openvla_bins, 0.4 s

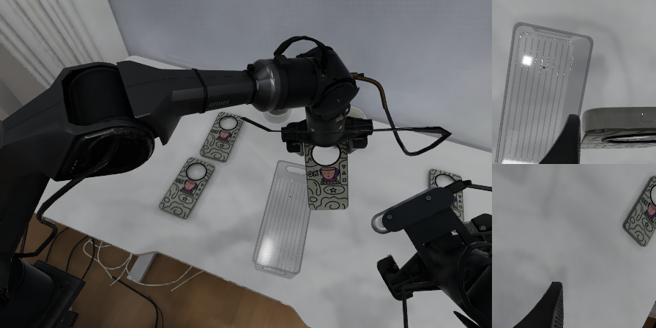R 258 118 447, 25 4 97, 85 -49 -20, 98. L 148 -32 588, 23 33 91, 97 -6 -23, 80. Camera 713, 0 -54 -84

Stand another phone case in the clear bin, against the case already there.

164 79 179 98 146 181 254 117 98 149 168 119 158 180
